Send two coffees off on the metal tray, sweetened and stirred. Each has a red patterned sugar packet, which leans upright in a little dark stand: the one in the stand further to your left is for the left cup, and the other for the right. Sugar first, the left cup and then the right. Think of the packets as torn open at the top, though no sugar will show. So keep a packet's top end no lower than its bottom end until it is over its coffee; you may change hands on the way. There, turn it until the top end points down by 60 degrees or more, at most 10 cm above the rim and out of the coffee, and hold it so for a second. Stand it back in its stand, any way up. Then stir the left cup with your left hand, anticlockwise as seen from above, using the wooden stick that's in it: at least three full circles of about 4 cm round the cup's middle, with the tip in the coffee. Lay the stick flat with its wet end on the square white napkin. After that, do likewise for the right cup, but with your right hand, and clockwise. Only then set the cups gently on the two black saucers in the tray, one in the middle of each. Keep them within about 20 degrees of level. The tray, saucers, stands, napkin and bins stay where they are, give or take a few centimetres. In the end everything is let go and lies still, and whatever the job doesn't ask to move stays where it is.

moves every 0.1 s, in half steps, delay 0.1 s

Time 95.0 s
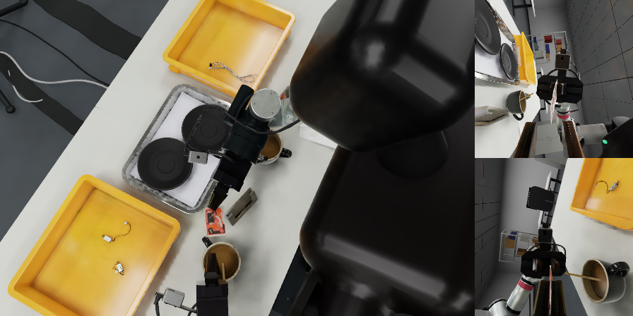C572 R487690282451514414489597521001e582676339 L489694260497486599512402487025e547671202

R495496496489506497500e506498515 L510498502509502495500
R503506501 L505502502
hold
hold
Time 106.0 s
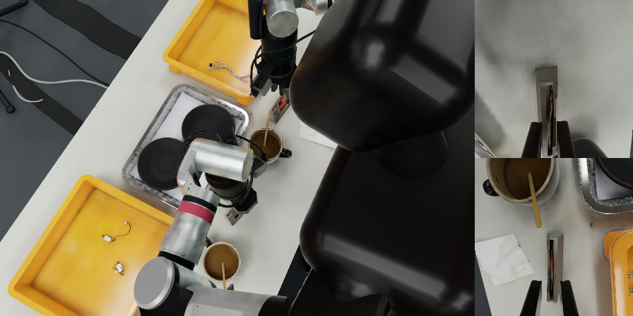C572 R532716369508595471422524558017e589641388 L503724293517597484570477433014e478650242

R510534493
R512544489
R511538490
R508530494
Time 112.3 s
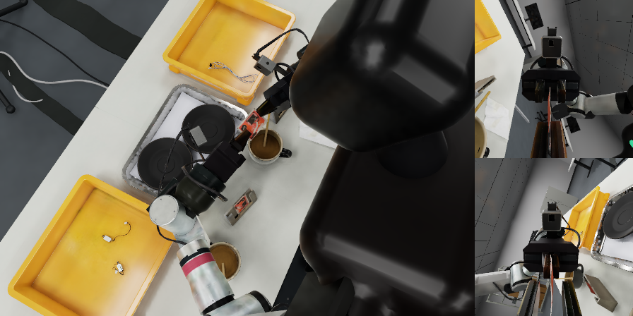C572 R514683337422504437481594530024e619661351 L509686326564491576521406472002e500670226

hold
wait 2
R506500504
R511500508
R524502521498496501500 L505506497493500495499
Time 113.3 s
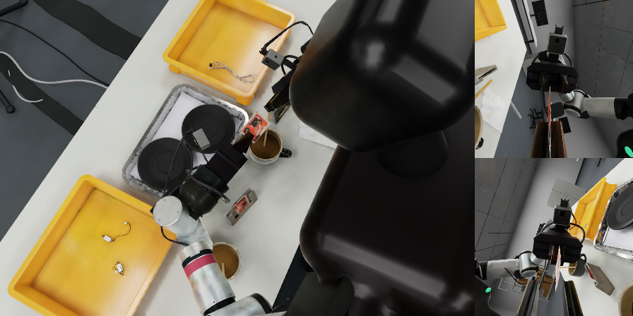C572 R523685344433496426473594520024e615661357 L512692325565495576505401490002e500670225

R511506521492480506500 L513556491463504503499
R505504509496488502500 L504532498467508524499
R498502505 L500514504469512541499
L498502510468516548499
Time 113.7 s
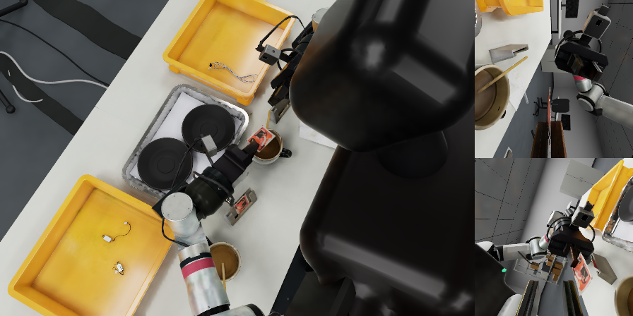C572 R524686347440492420469594514024e608662363 L514700324567524570519403515002e494666224

L502500508466518551499
L504500512467518553499e440448544
L505500513467518550499e452452565
L512500519466520549499
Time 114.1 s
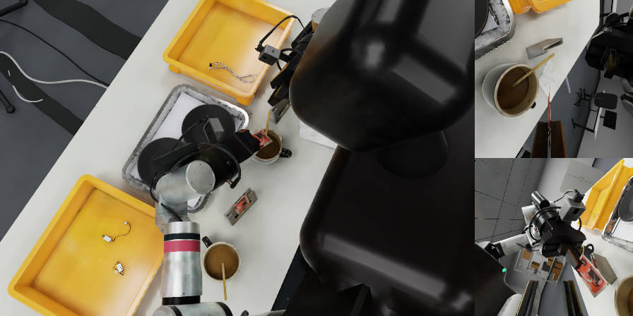C572 R525686347440492420469594514024e607662363 L515701326558564550554424535002e482655232

L514502520467520550499
L517506520467520550499
L519510520466520549499
L520510521469518545499
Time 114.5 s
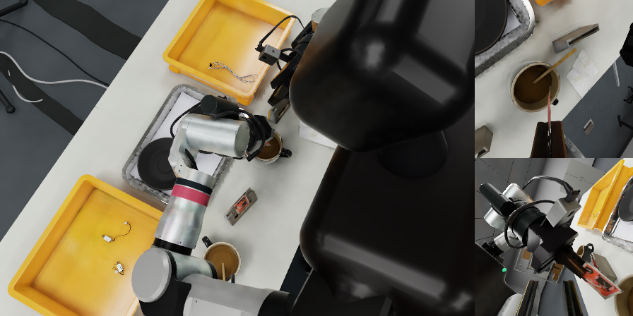C572 R525686347441492420469594514024e607662363 L517703329538589527578454542002e478647250

L519510520471516544499
L514508513480510531499
L510504511489506517499
L499504503495502507499
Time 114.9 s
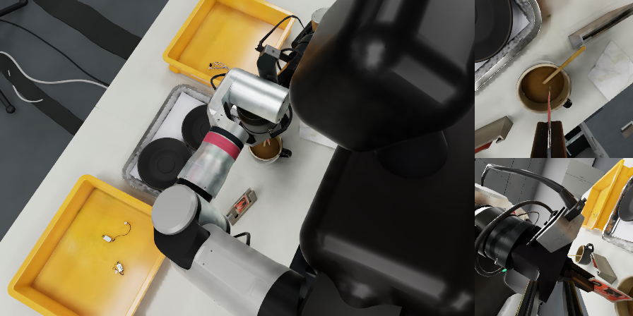C572 R525686347441492420469594514024e607662363 L520705332515599507590483539002e484640269

hold
hold
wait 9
L499494498506498495499
R499500498 L496488497514498488499
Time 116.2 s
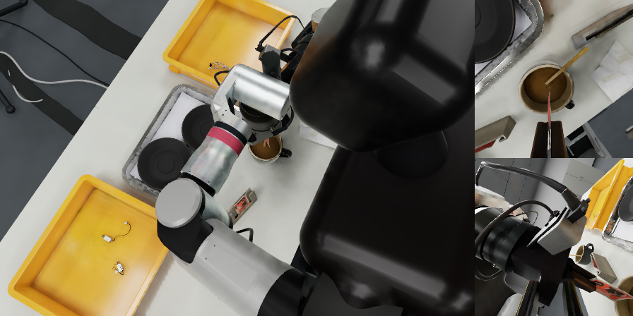C572 R525686347441492420469594514024e607662363 L521704332514599507591485539002e485639269

R498498496 L486476494527494477499
R498498496 L481466489537492467499
R498500496 L477464485542490463499
R498502496 L481464485544490459499
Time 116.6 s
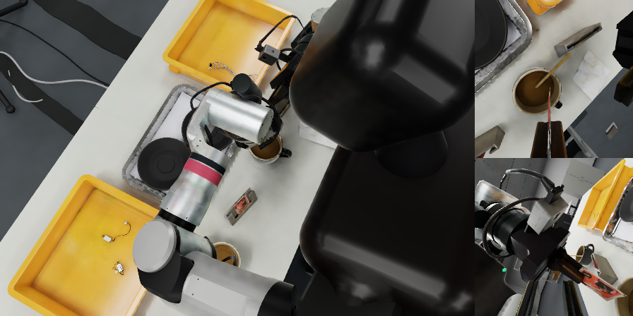C572 R524685346441492420468594514024e607662363 L518698331534588533583455534002e477644250

R498502496 L481468485544490459499
R497502495 L479472486544490459499
R497500495 L483474489544488459499
R497500495 L485476492543488458499
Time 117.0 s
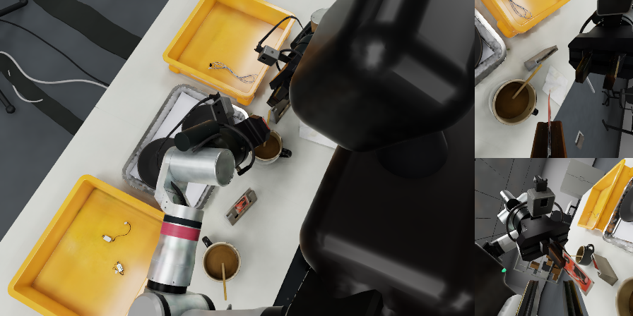C572 R524685346441492420468594514024e607662363 L515690330554558562564424515002e479653229

R497502495 L488480495542490458499e571566446
R497502495 L487482497542488458499e585570468
R498502496 L496482500538490460499
R498502496 L496486502534492465499
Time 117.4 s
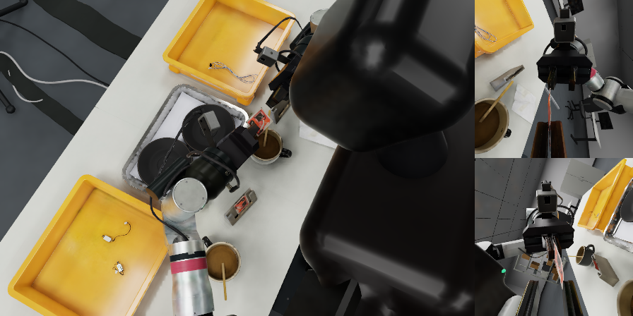C572 R523685345441492420468594514024e607662362 L513686329560519577540409492002e491664220

L499490503519494479499
L498500501503496492499
hold
hold
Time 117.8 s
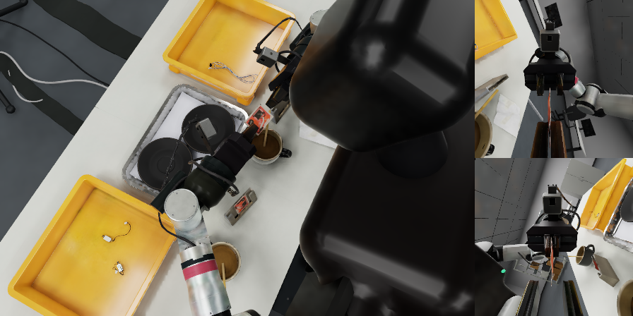C572 R523685345441492420469594514024e607662362 L513685329560508580532407485002e498668220

hold
R495500489497502504489
R488500481496504505489
R484500472495504503494
R479498468495502503500
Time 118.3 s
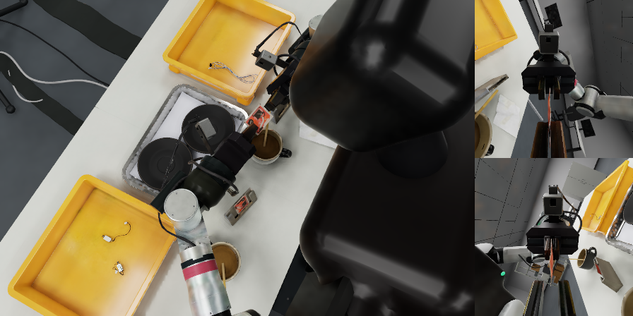C572 R521685341439489422467594513014e607664360 L512685329560508580532406485002e498668220

R485498474
R489498483
R495498494501500502487
R497498499501500502487
